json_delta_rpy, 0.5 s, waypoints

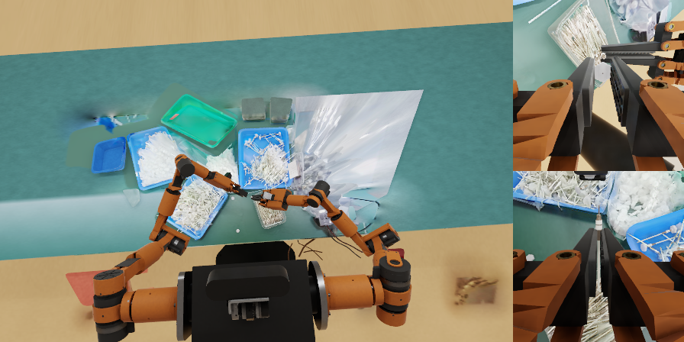R 372 -21 163, 25 66 -71, 93 -36 0, 3. L 387 32 197, -26 -66 -71, -25 -66 71, 13. Camera 76 -26 1447, 31 -1 -95, -6 -100 -1

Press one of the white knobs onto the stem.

{"right": {"position": {"x": 1.5, "y": -0.4, "z": 1.1}, "rotation": {"roll": -0.1, "pitch": -0.2, "yaw": 0.1}, "grip": 0.00}, "left": {"position": {"x": 0.3, "y": -1.5, "z": -3.0}, "rotation": {"roll": 0.7, "pitch": 0.1, "yaw": 0.1}, "grip": 0.08}}
